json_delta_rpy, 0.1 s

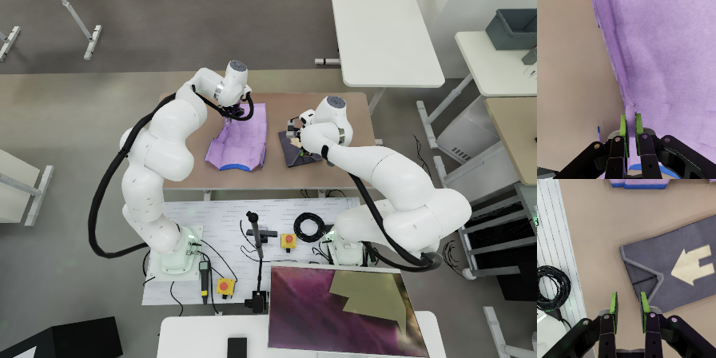R 345 -201 145, 2 20 -98, 99 -11 0, 31. L 562 154 106, 0 24 -97, -1 -97 -24, 12. Camera -240 -25 1150, 41 -1 -91, -3 -100 0

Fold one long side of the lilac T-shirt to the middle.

{"left": {"position": {"x": -0.1, "y": -5.2, "z": -4.4}, "rotation": {"roll": 0.6, "pitch": 0.0, "yaw": -0.1}, "grip": 0.00}}
